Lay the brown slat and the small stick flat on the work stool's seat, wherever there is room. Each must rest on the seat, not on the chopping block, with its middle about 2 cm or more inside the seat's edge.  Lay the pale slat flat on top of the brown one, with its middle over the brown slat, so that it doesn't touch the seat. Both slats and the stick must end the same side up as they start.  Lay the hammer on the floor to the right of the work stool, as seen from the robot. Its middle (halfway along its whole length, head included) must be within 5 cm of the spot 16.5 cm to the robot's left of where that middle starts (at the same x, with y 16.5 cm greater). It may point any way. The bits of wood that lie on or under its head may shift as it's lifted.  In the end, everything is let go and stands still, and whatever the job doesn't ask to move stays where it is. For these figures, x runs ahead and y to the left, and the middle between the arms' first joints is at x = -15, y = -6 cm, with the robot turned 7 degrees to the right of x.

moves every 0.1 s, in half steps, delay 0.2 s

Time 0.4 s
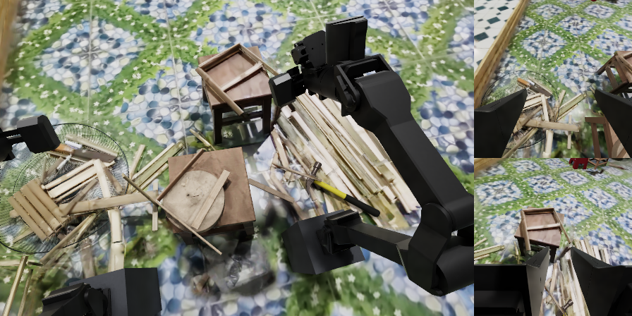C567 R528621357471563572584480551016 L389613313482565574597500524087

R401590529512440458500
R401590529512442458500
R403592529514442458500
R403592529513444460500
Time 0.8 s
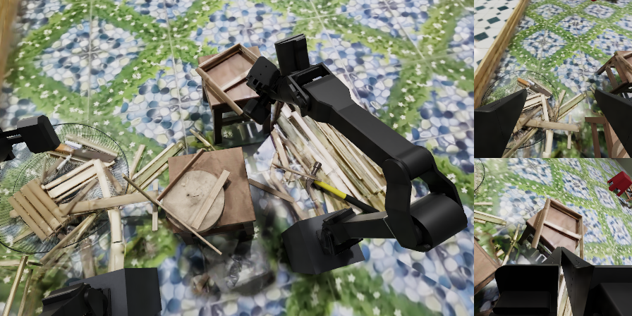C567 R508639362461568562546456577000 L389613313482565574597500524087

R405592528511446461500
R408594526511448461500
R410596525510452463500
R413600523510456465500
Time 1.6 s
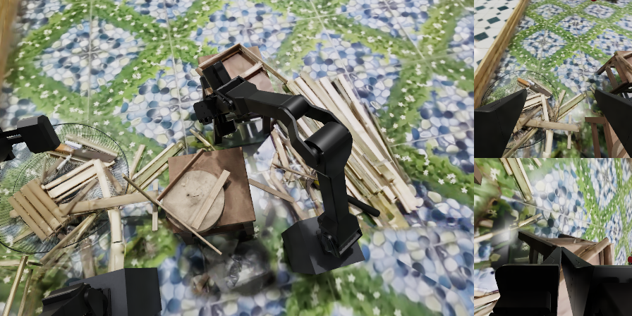C567 R473681371462582542464445575000 L389613313482565574597500524087

R448624502497486485500
R455628500496490489500
R469630499493496494500
R482634498488500497500
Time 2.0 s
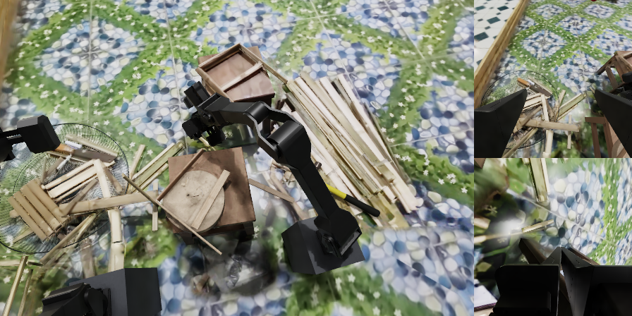C567 R463706371467587537449451571000 L389613313482565574597500524087

R493622503487504501500
R497614503487504505500
R500584502491502504500
R499556504
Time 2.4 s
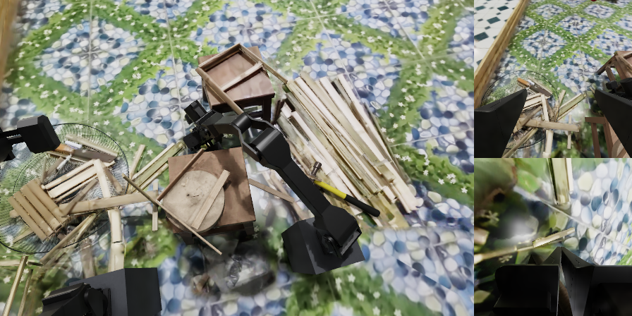C567 R461731370468590530450457575000 L389613313482565574597500524087

R499524504
R498506502
hold
hold
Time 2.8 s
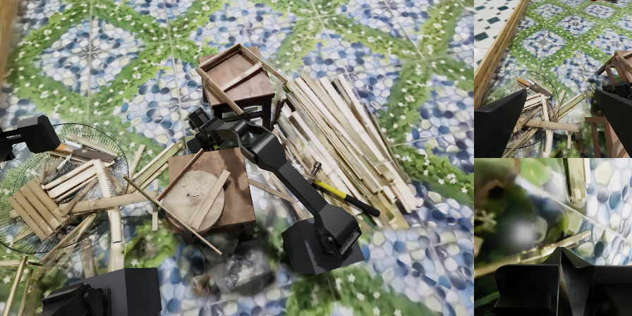C567 R462739371468590528451458576000 L389613313482565574597500524087

R498522498498494498500
R501548494499486494500
R501554496501486494500
R501550494501490494500
R498532498
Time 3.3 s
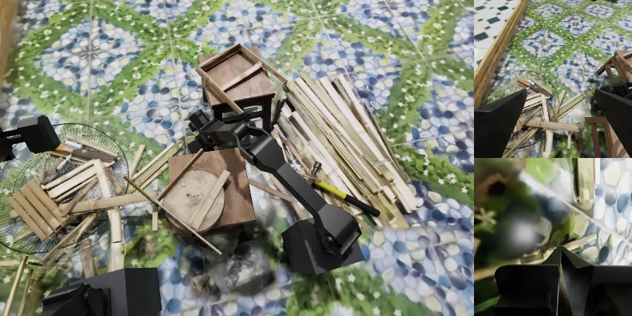C567 R462746370468591526444460572000 L389613313482565574597500524087

R500518502
R516512500503500488500
R533504499505500477500
R546502496505498468500
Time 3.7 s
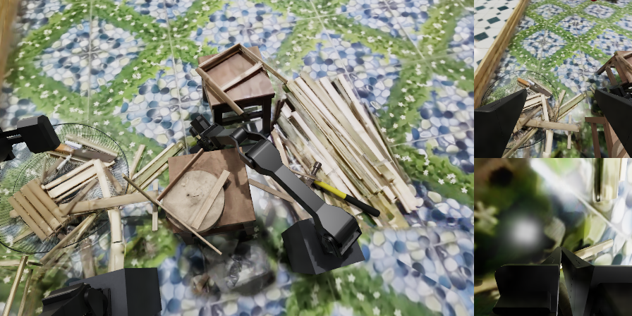C567 R463751369470592526442461572000 L389613313482565574597500524087

R546500496503496468500
R517486496499490477500
R487472495496484489500
R476458497497488503500
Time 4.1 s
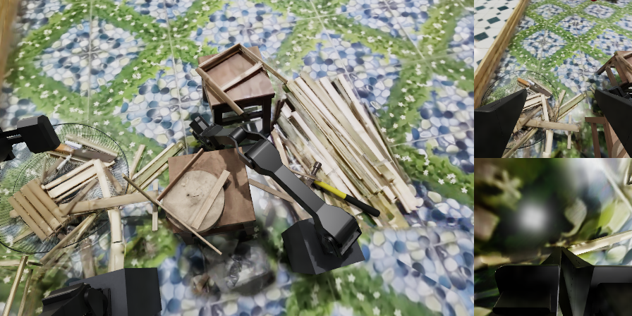C567 R471750369489596527432473569000 L389613313482565574597500524087

R480454499499496512500
R493460503502510517500
R498464508504520519500
R501480504501514513500
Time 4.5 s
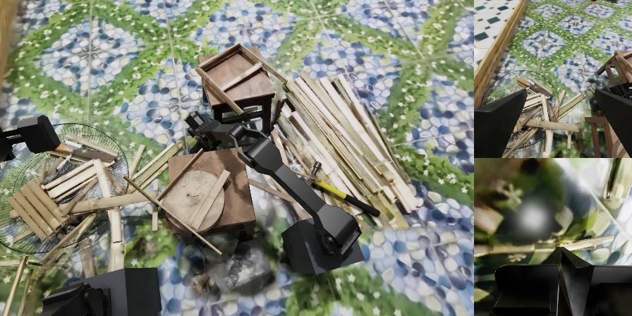C567 R466742368483595526431469566000 L389613313482565574597500524087

R502492502499506506500
hold
hold
hold
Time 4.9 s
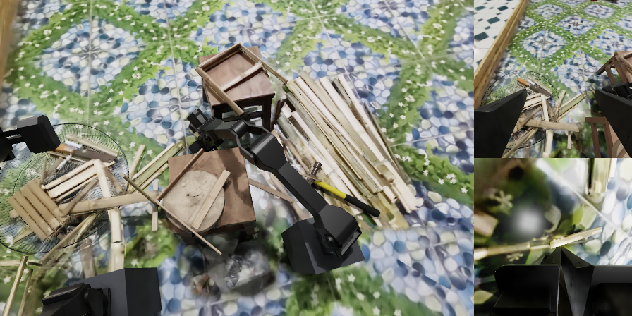C567 R466740369479594528438465571000 L389613313482565574597500524087

hold
R496522516511492498500
R494542534519486496500
R498548536523484497500
R503546531525486500500
R500532518516492502500
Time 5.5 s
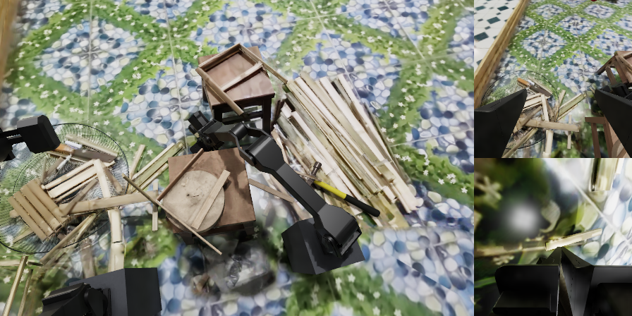C567 R466746373478591535433460562000 L389613313482565574597500524087

R500524508506498501500
R500510502
R500506498
R508506492498494489500
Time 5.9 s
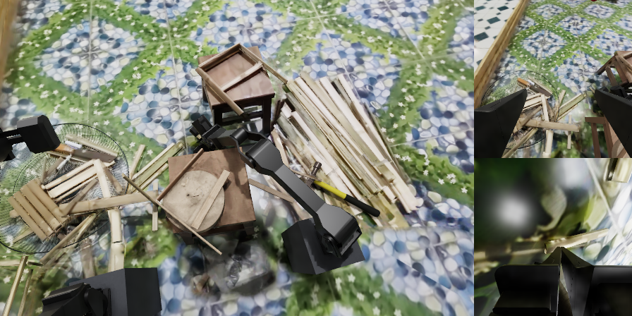C567 R465750377475587541431454556000 L389613313482565574597500524087

R512506484496486481500
R516506477491480475500
R516504475489478475500
R519508470485478476500
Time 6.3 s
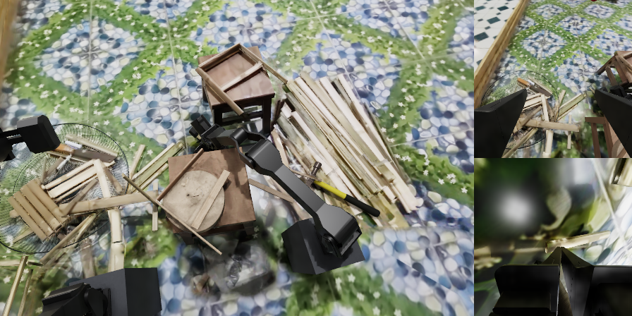C567 R467750375480591538423462551000 L389613313482565574597500524087

R520508468482478479500
R525508463477484484500
R526508459474488488500
R524506458476496490500
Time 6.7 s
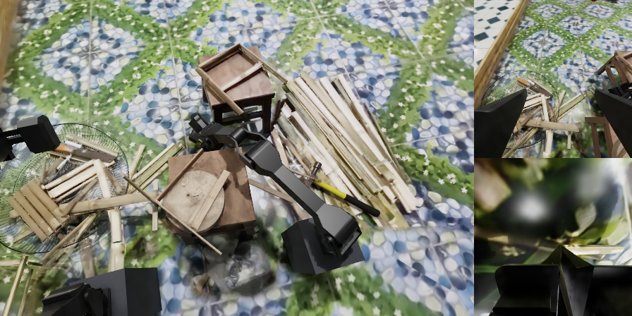C567 R471751368489597523412480543000 L389613313482565574597500524087

R521502462477504493500
R502478484488514499500
R484454507499524506500
R469440520505546513500
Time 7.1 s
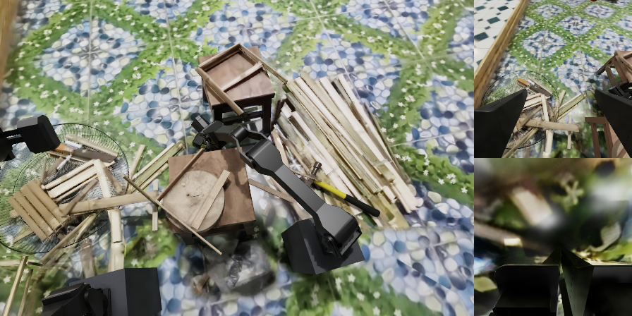C567 R475751360494600508412491547000 L389613313482565574597500524087

R461436520508564518500
R460440515508572518500
R461444516508572518500
R466446515508574518500
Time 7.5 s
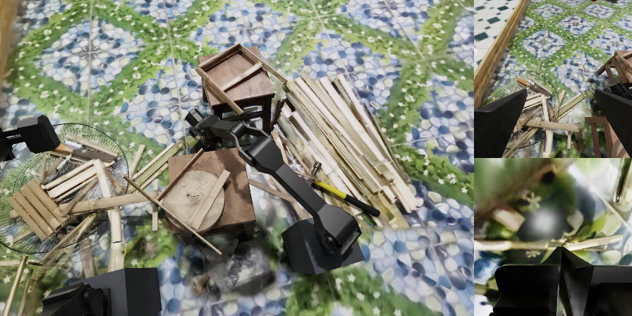C567 R467739365489598518438479576000 L389613313482565574597500524087

R467448511510574521500
R474454506510574521500
R477458503508572520500
R484466496506574518500
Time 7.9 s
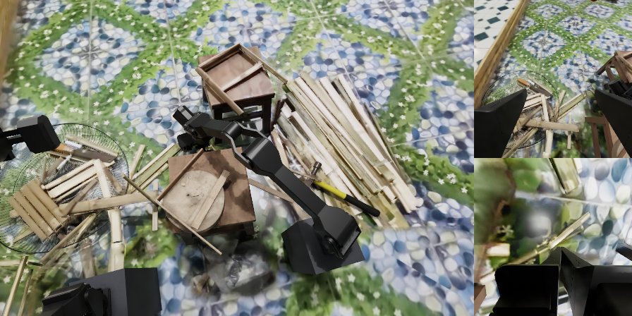C567 R461729367490595531486468594000 L389613313482565574597500524087

R491470494506574518500
R503484488501574521500
R510496482497572522500
R525518479489562522500
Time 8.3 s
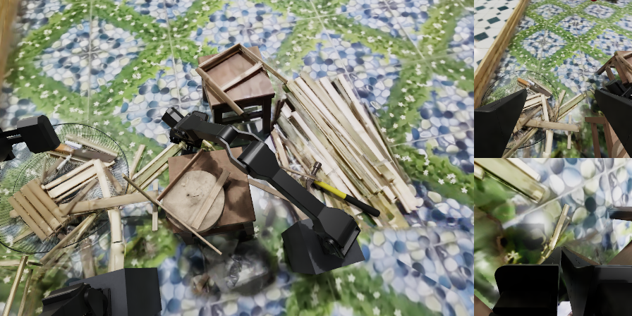C567 R458723366497592539537464586000 L389613313482565574597500524087

R540534478482552523500
R553558485475536529500
R562574490472526535500
R552564496477514528500
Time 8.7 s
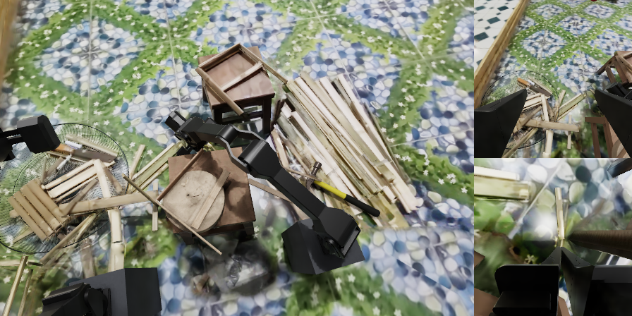C567 R466729362496595531572481567000 L389613313482565574597500524087

R537546498483506519500
R515520499492500508500
R504506501
hold
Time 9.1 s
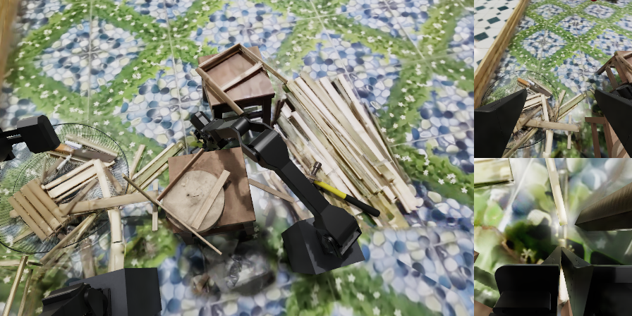C567 R474739361483597519578501563000 L389613313482565574597500524087

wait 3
R476480497505500495500
R452458495511502488500
R427440496518492484500
R419432504522484483500
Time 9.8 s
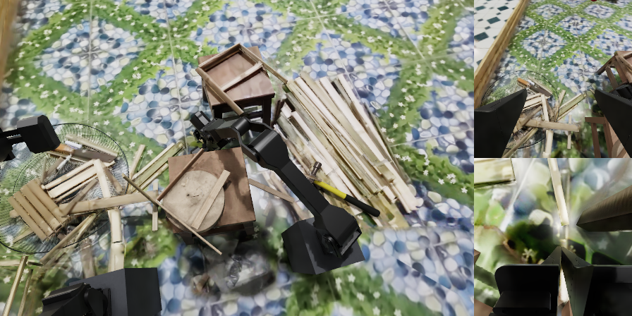C567 R469735360487597523577496563000 L389613313482565574597500524087

R437452514522466483500
R454468522520454484500
R474494531518438486500
R486506534516428485500
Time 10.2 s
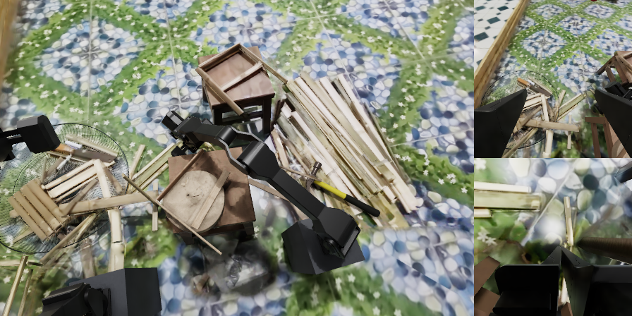C567 R456725363491593534561478576000 L389613313482565574597500524087

R499522533516424483500
R505532530515424481500
R514540528515426479500
R517544526517426479500
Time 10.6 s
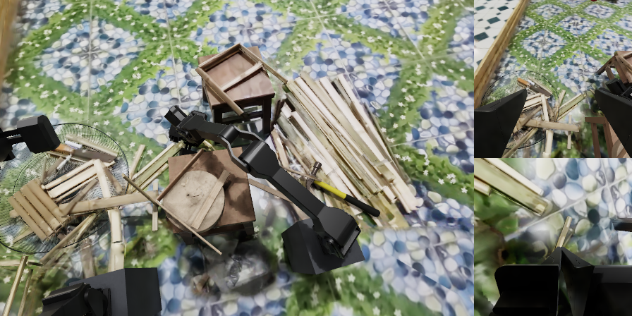C567 R455729370483592536513466593000 L389613313482565574597500524087

R524550520519426478500
R533556518522428476500
R536558512526434475500
R536556512528438478500
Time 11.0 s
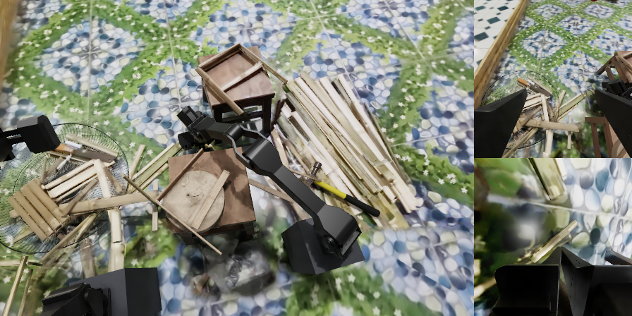C567 R460738374477591536461458582000 L389613313482565574597500524087

R529548509522452483500
R521542505517466489500
R508530502509484496500
R502522498502494498500
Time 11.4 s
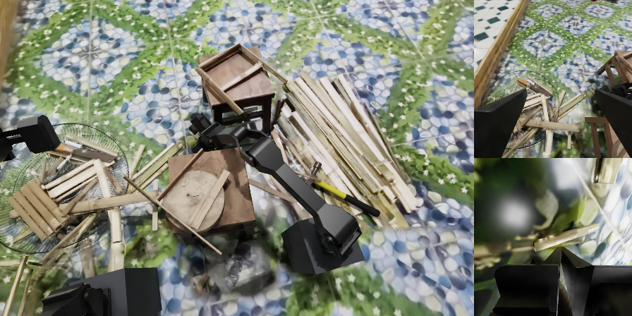C567 R466748376474588540431454556000 L389613313482565574597500524087

R498510498
hold
R500504498
R501506496
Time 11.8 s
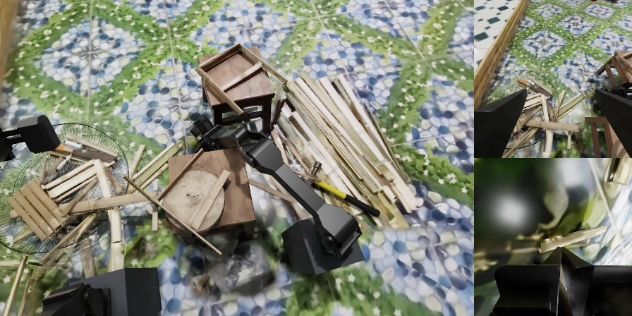C567 R466750376473587541429453553000 L389613313482565574597500524087

R500504498
R502504498
hold
R501502496
R501502496
hold
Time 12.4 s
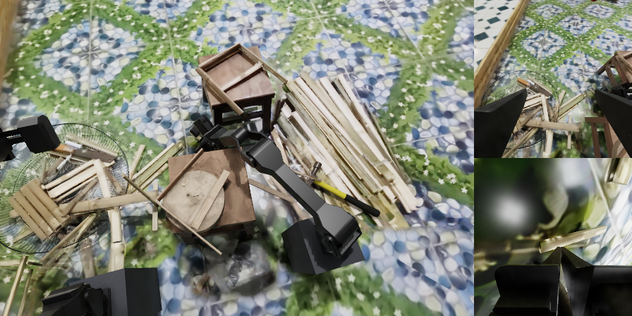C567 R466750377473587541429453553000 L389613313482565574597500524087

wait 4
R509504488494496490500
R518506473488494481500
R522504466483490476500
R525506463479486475500
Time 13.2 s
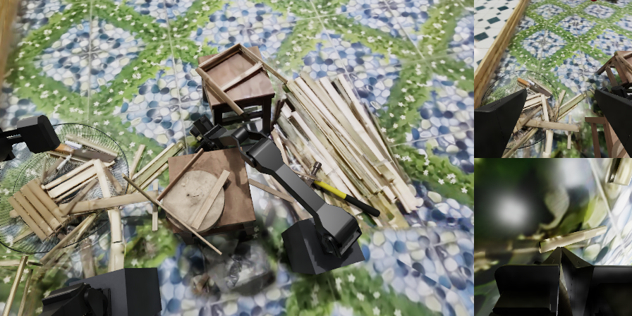C567 R467750374476590537426458553000 L389613313482565574597500524087

R525506461476484478500
R526506457476484480500
R525506461479486485500
R524506467480488487500
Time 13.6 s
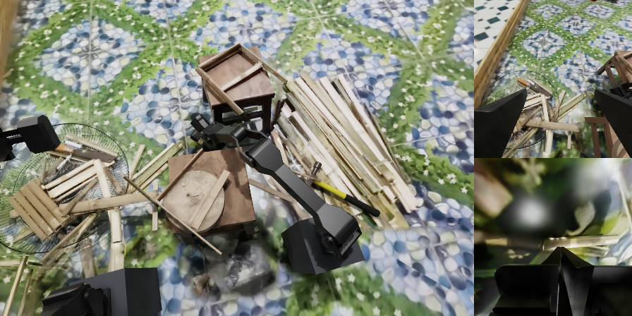C567 R472750367488597522416478550000 L389613313482565574597500524087

R513506478487494493500
R506504491495498497500
R504504499
hold
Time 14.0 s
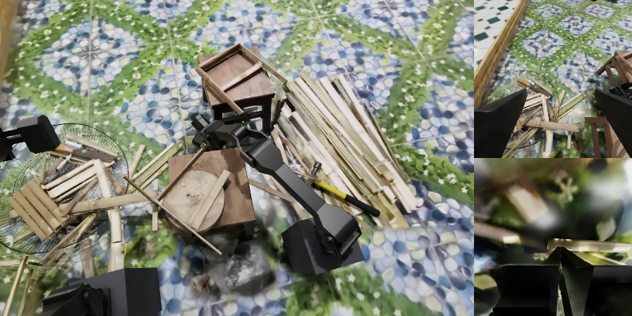C567 R475750362493599512412488547000 L389613313482565574597500524087

R502504498
R502504498
hold
hold
hold
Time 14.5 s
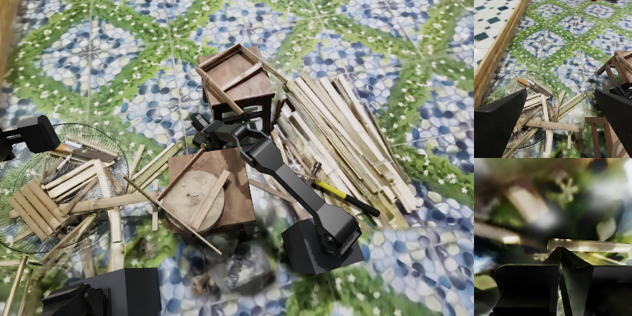C567 R475750362493599512412488547000 L389613313482565574597500524087

R495472505500512502500
R490444510499526504500
R482424516498550508500
R472412524499568512500
R462416524502576517500
R458426521506576520500
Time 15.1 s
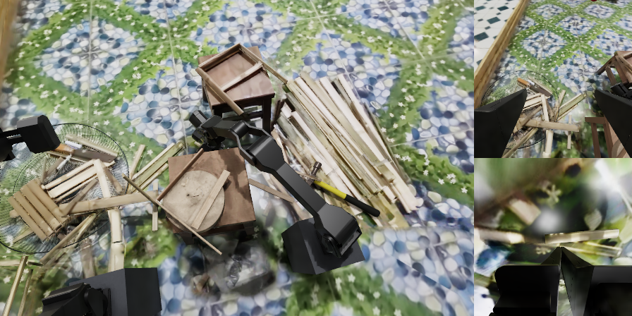C567 R473740363494599511431487571000 L389613313482565574597500524087

R453436516507574522500
R454444514507574524500
R452452512508574527500
R453458508508574527500
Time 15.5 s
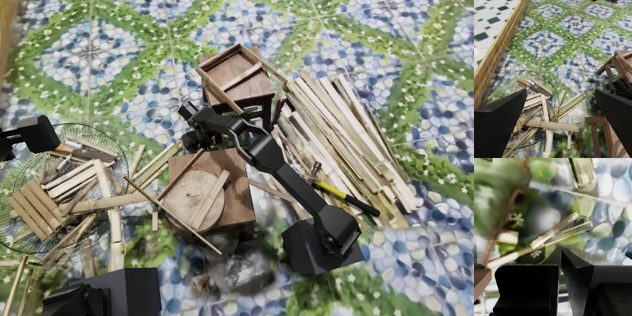C567 R465728366490598520478478595000 L389613313482565574597500524087

R459468501506574526500
R464476494506574526500
R476490488502572525500
R488502483497570522500
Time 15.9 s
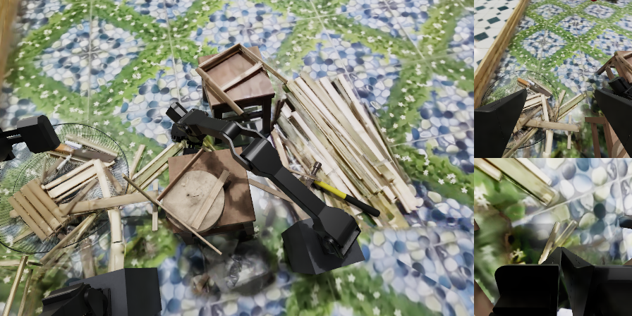C567 R457724365489594531531474591000 L389613313482565574597500524087

R512522482488556516500
R533536483481544512500
R557554482472528508500
R571560486467516509500
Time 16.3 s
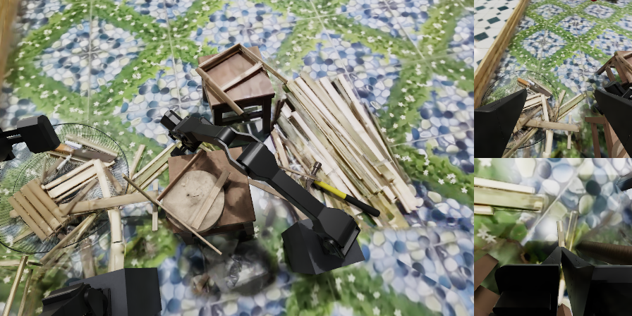C567 R459728361493595530567483572000 L389613313482565574597500524087

R561548493474506506500
R544534498481500504500
R512510501491498504500
R501498504
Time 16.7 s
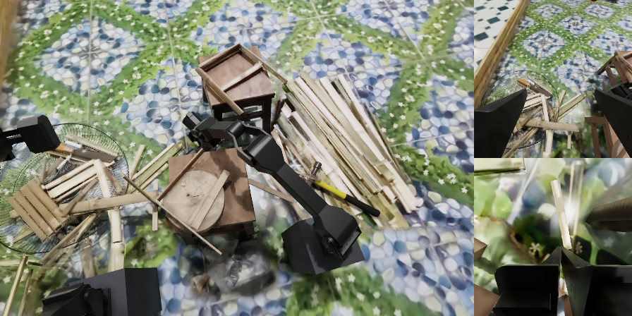C567 R471739358491599512574498568000 L389613313482565574597500524087

R496494507
R496494507
R496492507
R495494505
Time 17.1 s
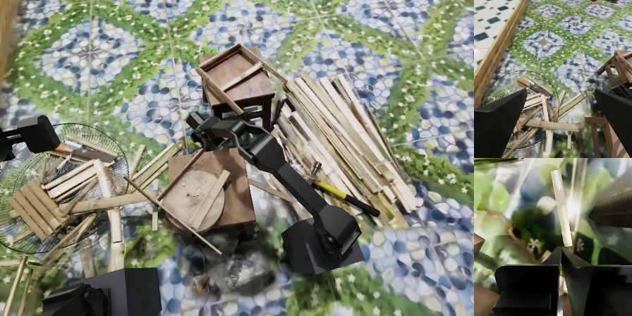C567 R472739357490599509573501568000 L389613313482565574597500524087

R499496504
hold
hold
hold
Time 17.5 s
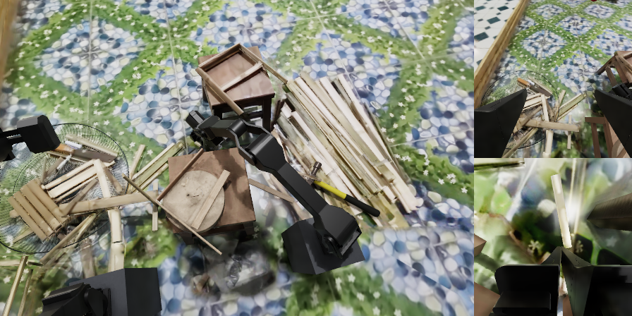C567 R471739357490599509573501568000 L389613313482565574597500524087

hold
R500516500500500500540
R500532500500502500540
R500542502500502500540
R500544502500500500531
R500534502500500500514
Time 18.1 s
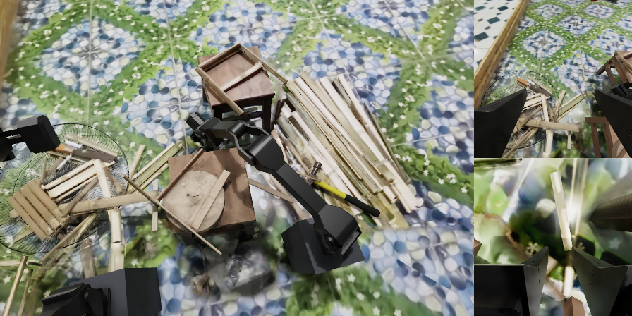C567 R471744358490599509574501568048 L389613313482565574597500524087

R500528502500500500506
R500522500
R500516500
R498512498
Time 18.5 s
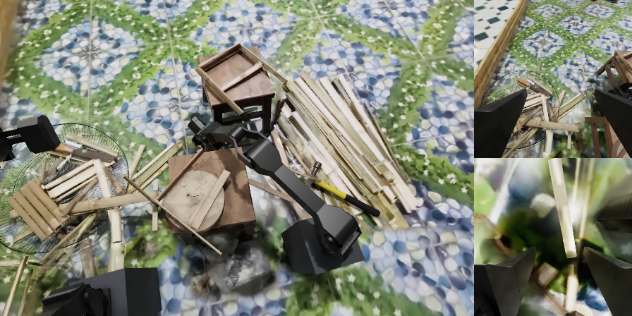C567 R472750358490599510574501568062 L389613313482565574597500524087

R500510500
R500504502
hold
hold
